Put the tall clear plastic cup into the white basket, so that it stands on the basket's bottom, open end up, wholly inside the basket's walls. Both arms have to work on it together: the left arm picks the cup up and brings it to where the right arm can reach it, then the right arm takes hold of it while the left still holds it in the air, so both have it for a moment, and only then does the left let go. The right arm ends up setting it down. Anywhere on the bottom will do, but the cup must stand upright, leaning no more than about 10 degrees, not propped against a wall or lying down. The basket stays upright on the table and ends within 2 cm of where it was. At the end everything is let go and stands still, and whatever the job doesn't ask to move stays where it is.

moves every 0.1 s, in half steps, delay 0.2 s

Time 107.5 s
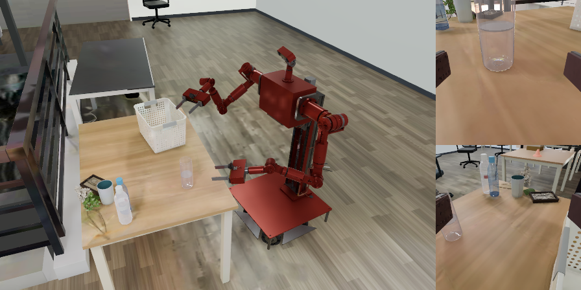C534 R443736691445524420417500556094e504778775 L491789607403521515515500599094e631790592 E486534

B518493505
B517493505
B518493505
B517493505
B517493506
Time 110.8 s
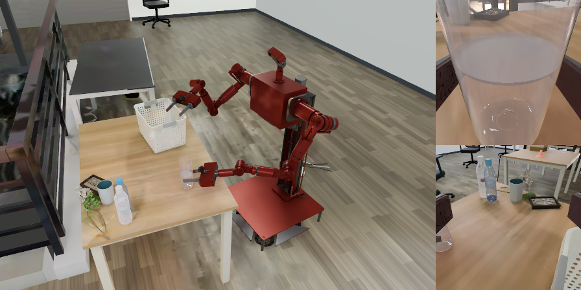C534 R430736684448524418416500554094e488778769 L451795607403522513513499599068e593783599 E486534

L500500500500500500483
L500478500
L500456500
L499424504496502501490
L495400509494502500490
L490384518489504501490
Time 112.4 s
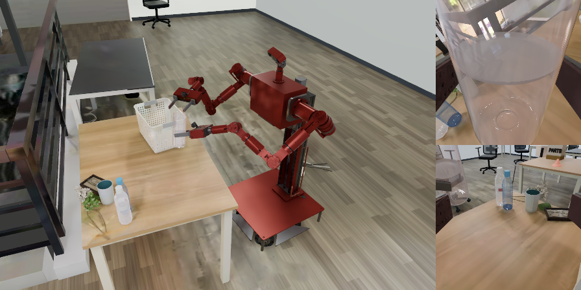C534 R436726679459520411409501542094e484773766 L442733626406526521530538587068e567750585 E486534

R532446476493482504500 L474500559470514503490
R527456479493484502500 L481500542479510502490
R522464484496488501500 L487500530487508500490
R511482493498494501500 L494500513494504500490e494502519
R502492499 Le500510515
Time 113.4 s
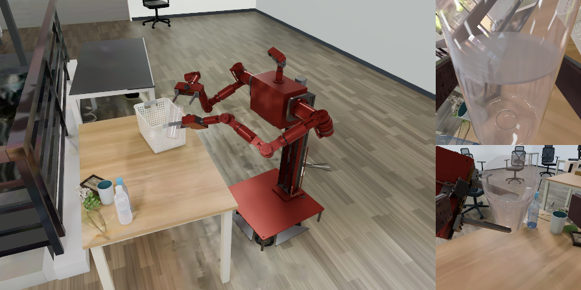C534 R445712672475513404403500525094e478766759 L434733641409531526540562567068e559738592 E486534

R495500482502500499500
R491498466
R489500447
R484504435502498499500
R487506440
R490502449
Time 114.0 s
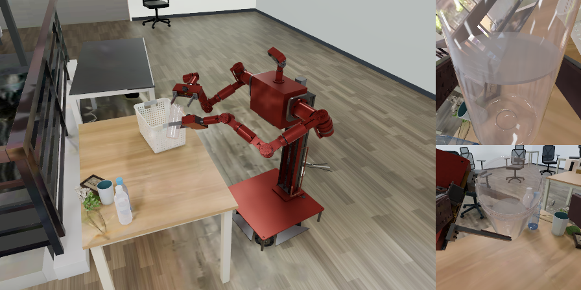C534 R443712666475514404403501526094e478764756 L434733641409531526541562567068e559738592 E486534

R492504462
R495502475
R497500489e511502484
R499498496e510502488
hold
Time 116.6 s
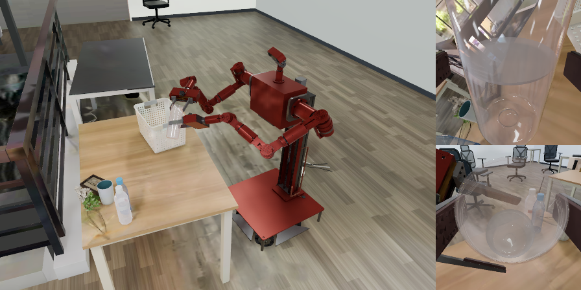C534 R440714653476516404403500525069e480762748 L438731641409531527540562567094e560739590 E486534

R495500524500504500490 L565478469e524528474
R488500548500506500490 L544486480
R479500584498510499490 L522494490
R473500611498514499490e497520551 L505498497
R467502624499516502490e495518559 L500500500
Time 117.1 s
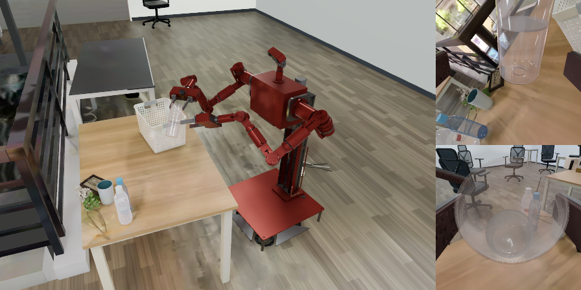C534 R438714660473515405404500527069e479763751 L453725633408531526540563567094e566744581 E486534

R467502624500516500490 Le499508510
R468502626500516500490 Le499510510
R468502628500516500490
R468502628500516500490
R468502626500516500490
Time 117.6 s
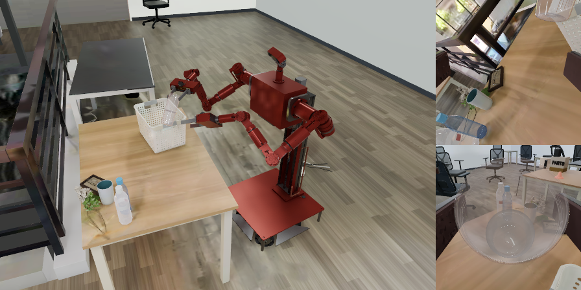C534 R430714692460514410409500541069e478767768 L454725633409531526540562567094e566745582 E486534

R468502626500516500490
R468500626499516502490
R468502628500516500490
R468504628501516498490
R463520616508514494490e513488581
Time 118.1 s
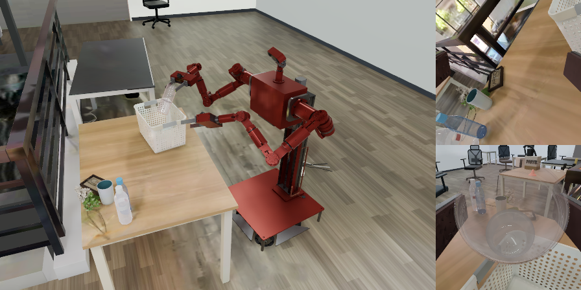C534 R422715726447514416415500553069e478768788 L454725633409531526540562567094e566745582 E486534

R458532604513514491490e510482578
R459562538527510481490
R461586476535504473490
R462596453538500472490
R462596453536500471490
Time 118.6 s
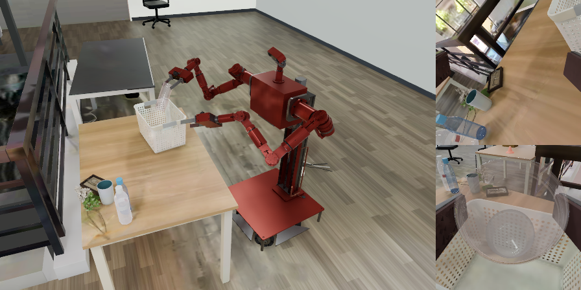C534 R412725748440532426422500563069e479764804 L453725634409531527541562567094e565745582 E486534

R465592456533500472490
R467588457530500476490
R473582465525500480490
R478576470521500485490
R487568481513500491490
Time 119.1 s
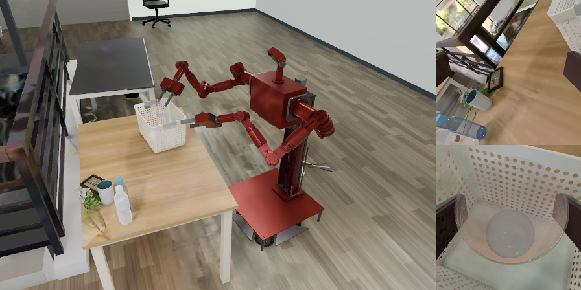C534 R402751735453566441422500563069e470757797 L454725634409531526540562567094e565745582 E486534

R493564488506500493490
R497556495
R500546500
R502534501
R502526501
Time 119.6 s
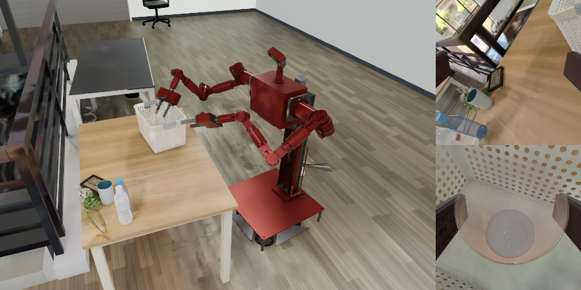C534 R399768731458574448422500563069e471760793 L454725633409531526540562567094e566745582 E486534

R500512500
R500504500
hold
hold
R500502500500500500526
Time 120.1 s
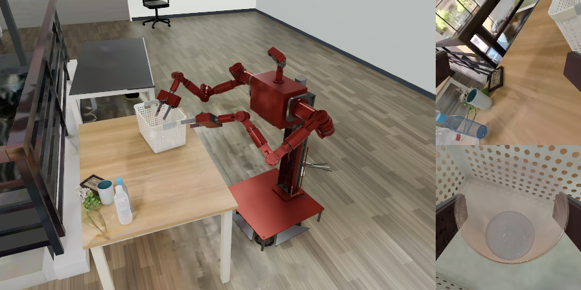C534 R399771731458573447422500562069e473762794 L454725633409531526540562567094e566745582 E486534

R500502500500500500526
R502502501500500500515
hold
hold
hold
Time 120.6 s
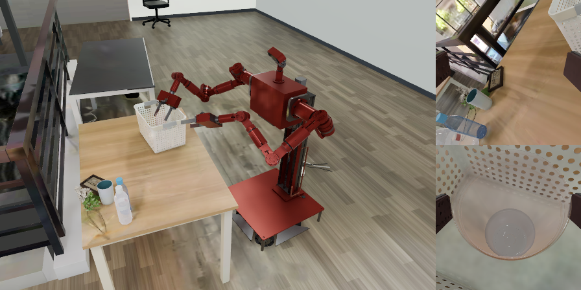C534 R399772731458574447422500562094e473763794 L454725633409531526540562567094e566745582 E486534

R507486511
R515472519
R524452532
R532438541498500501500
R534416546488500511500
R534404546480500517500
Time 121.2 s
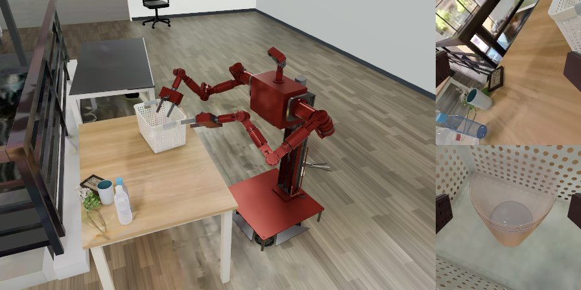C534 R404765736458574447422500562094e473761797 L454725633409531526540562567094e566745582 E486534

R530408540475500520500
R526412533473500521500
R518436524480500517500
R512458516486500511500
R506480508494500505500
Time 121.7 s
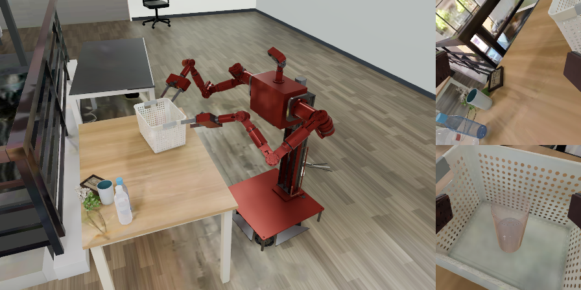C534 R411742746448555434422500562094e476761806 L454725633409531526540562567094e566745582 E486534

R501494502
hold
hold
hold
hold
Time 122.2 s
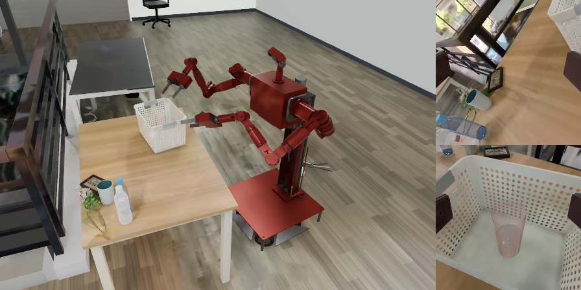C534 R413738748446550432422500562094e478761808 L454725634409531526540562567094e565745582 E486534

hold
hold
hold
hold
hold
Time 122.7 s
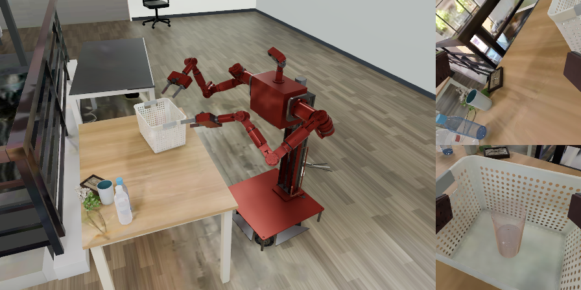C534 R413738748446550432422500562094e478761808 L454725634409531526540562567094e565745582 E486534

hold
hold
hold
hold
hold
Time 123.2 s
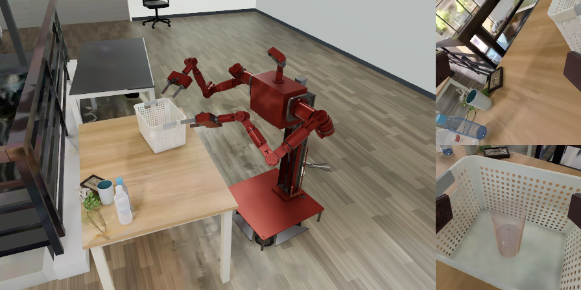C534 R413738748446550432422500562094e478761808 L454725634409531526540562567094e565745582 E486534

done
